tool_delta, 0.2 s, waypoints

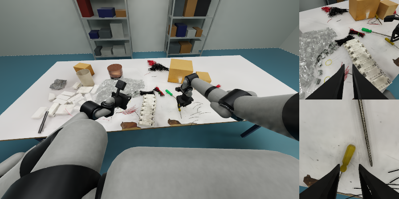R 237 597 500, -8 100 4, 95 6 32, 37. L -119 448 440, 45 48 76, 86 0 -51, 15. Base. Camera 631, 1 73 69, 100 -1 0

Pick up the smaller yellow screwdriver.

R500501508500499500501 L499500500500500499499 B500500500
